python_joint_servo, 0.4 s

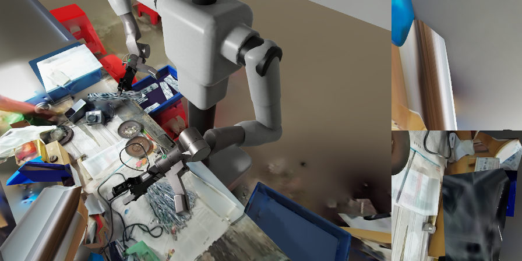R joints -49 101 -39 -118 -27 19 -60, 243 -276 186, 79 52 -33, 29 15 94, 37. L joints 11 16 6 -126 -104 -3 40, 486 199 289, 94 -17 -31, 30 -5 95, 69. Camera 468 500 892, -40 -45 -80, -75 66 0
right.servo_j([-0.847, 1.760, -0.684, -2.055, -0.470, 0.326, -1.044])
right.gripper.move(0.037)
left.servo_j([0.198, 0.284, 0.097, -2.197, -1.809, -0.056, 0.702])
left.gripper.move(0.069)

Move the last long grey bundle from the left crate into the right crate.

right.servo_j([-1.052, 1.821, -0.803, -2.020, -0.653, 0.597, -1.025])
right.gripper.move(0.000)
left.gripper.move(0.070)
